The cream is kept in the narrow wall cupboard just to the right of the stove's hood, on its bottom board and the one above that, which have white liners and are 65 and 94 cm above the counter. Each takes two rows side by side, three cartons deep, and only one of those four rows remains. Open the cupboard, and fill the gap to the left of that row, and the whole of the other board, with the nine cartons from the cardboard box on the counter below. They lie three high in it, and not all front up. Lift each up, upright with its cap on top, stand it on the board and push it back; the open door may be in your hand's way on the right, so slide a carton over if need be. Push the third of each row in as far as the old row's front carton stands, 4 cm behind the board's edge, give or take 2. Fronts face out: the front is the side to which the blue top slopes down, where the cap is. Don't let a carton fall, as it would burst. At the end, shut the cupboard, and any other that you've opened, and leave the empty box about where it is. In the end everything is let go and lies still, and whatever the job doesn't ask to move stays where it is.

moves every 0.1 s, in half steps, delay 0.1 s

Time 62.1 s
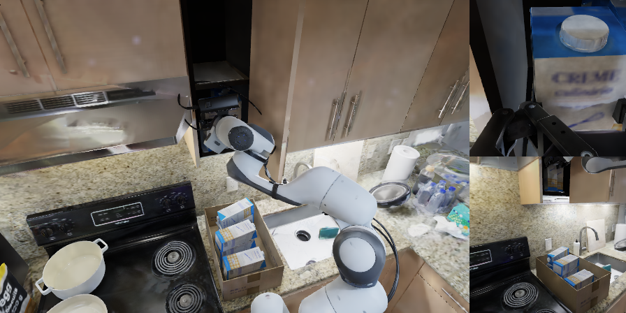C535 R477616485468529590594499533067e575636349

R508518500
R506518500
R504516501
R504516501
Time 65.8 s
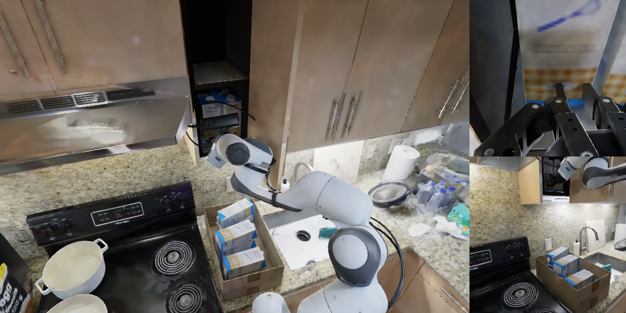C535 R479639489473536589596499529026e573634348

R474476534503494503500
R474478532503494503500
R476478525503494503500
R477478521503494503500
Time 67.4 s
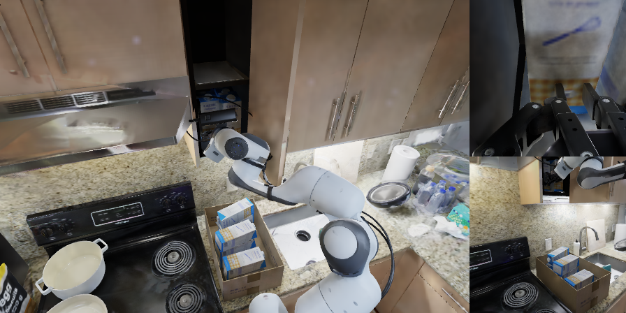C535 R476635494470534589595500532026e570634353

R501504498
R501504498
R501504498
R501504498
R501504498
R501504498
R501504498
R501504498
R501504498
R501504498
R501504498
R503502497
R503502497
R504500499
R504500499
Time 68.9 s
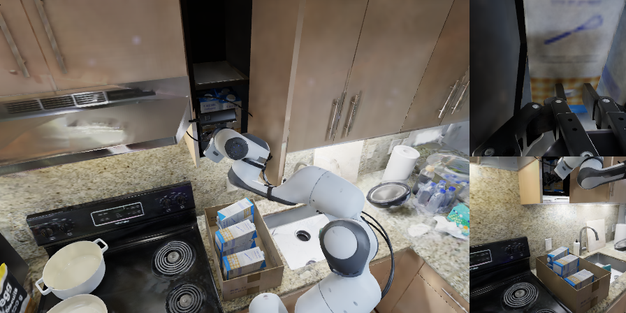C535 R476636494470534589595501532026e571634351

R516500454
R529500409
R547502362499504502500
R560506334496508507500
R571514324490518524500
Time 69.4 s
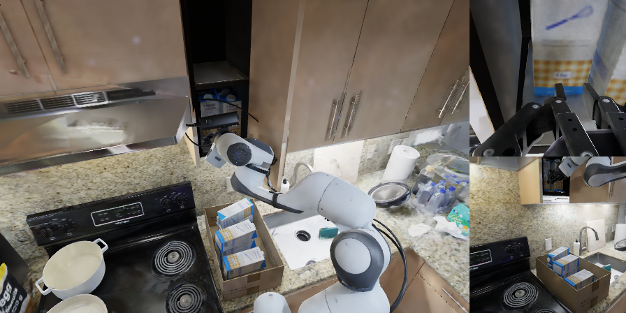C535 R480634479472534590595499531026e576634339

R580520324484528538500
R580524339482536549500
R577526352482542555500
R567530369483548557500
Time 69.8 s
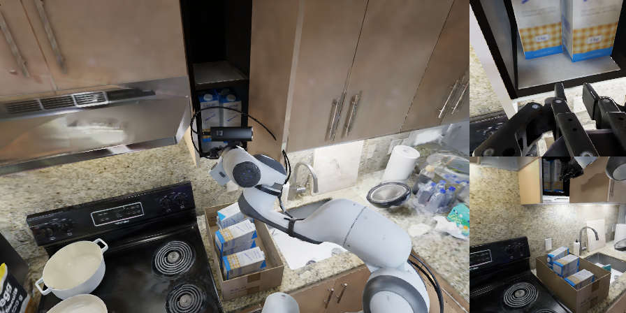C535 R491635455480537591597519514026e584638318

R560532381485550558500
R550532395487554558500
R546532406491556557500
R541534416493558556500
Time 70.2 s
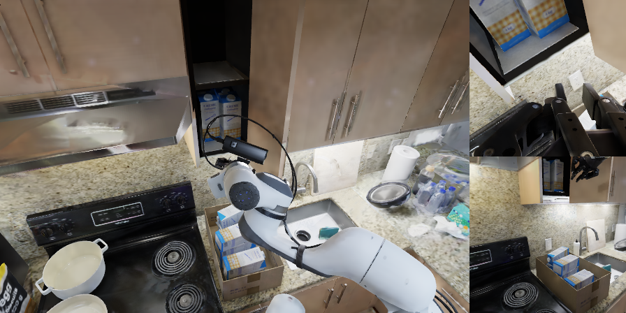C535 R498639438493540591589544487026e586643303

R537534425496560553500
R532536435498562552500
R528536442502562551500
R522538452504564551500
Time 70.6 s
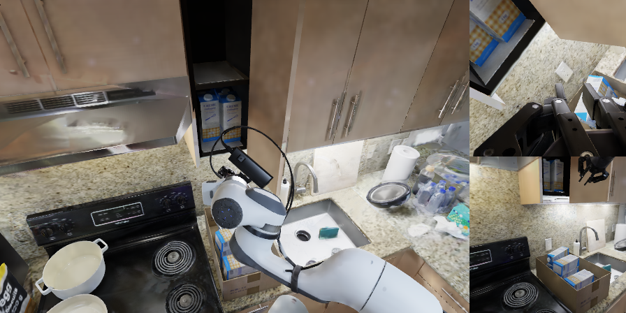C535 R502645427510543590568563462026e583643293

R518538462506564550500
R513540472508566550500
R509542481509566547500
R506544490511568547500
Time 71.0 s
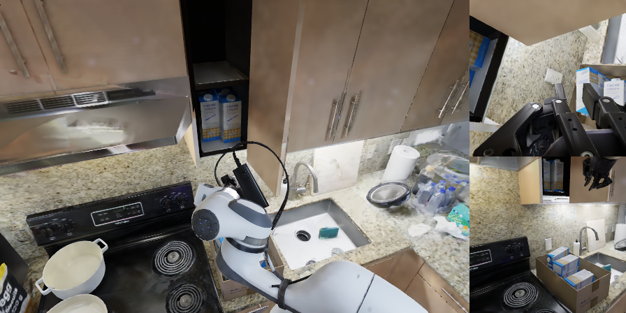C535 R504652420527547584537576446026e576639288

R503546497513568546500
R500544506513568546500
R497542513512568544500
R495540520514568544540
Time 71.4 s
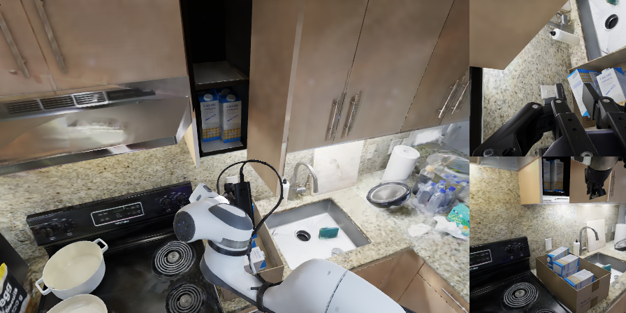C535 R504662417542551575501582443026e566632288

R493540527514568544540
R493544533516568543540
R492546538516568543540
R491548542516568543538
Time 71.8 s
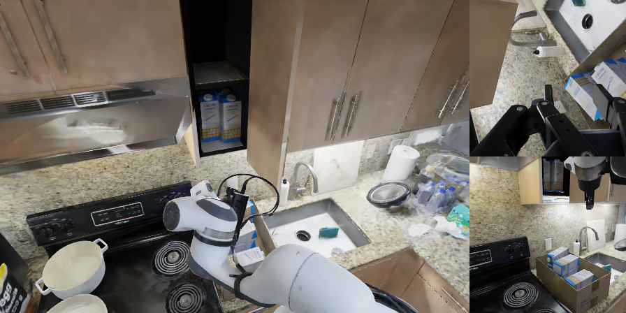C535 R504671419552558563467581452057e554624293

R490550546516570541528
R489550551518570541519
R488552553518570541510
R485556558518568541500
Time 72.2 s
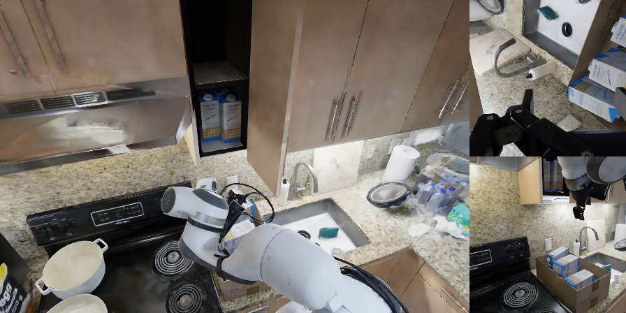C535 R503682423557567548437573472086e543618301

R484558563518568541500
R484560569518566541500
R484564575518566543500
R485566579518566543500
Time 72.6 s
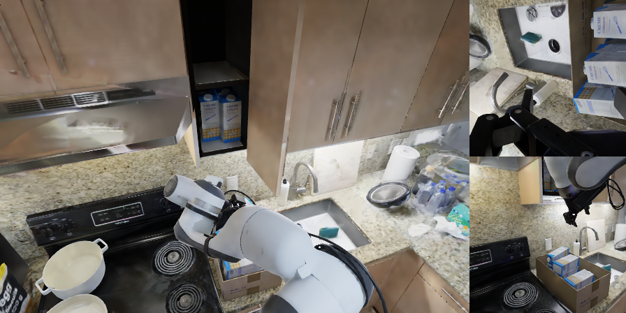C535 R502692428556576533420560500086e534615311

R487566580518566543500
R488566582518568543500
R488566582518568543500
R488566584518568543500
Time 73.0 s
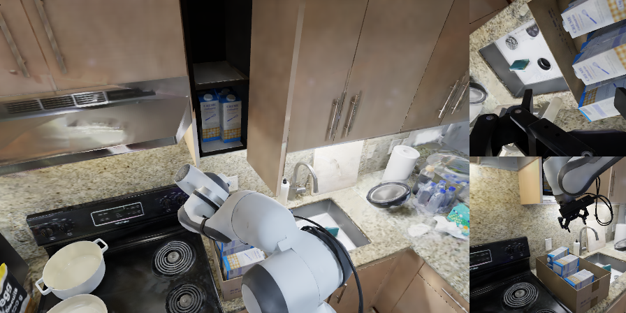C535 R500704436547586520414541530086e527614322

R490566584518566543500
R490566584518566541500
R492566583518566541500
R492566581518568541500
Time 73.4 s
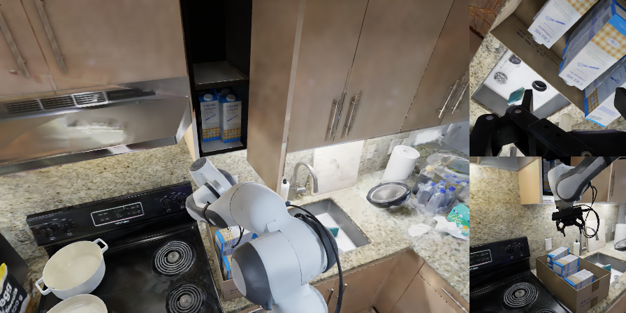C535 R499715445532594512421519559086e524615331

R493566581515568539500
R495564580515566539500
R497562580515566539500
R501540562511548526500
